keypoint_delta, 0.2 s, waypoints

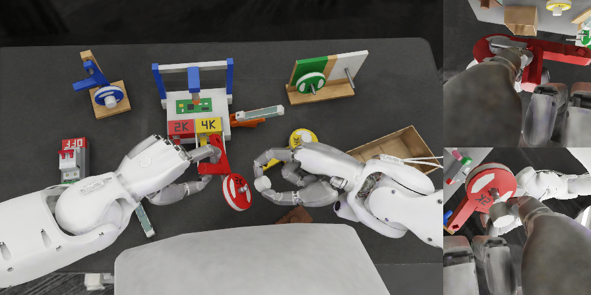R 72 625 180, -87 42 -25, 29 3 -96, 21, tips -38 -79 197, -36 -108 195, -16 -72 106, 1 -77 95, 21 -84 84. L -19 643 214, 69 69 23, 28 -54 80, 17, tips -42 82 195, -41 109 195, -17 71 106, 1 78 96, 18 81 87. Camera 840, 0 93 37, 100 0 0

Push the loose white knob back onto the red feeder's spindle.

R492496497503498491494498519t500500500i500500500l500500500 L500500500495509486505491514t500500500i500500500
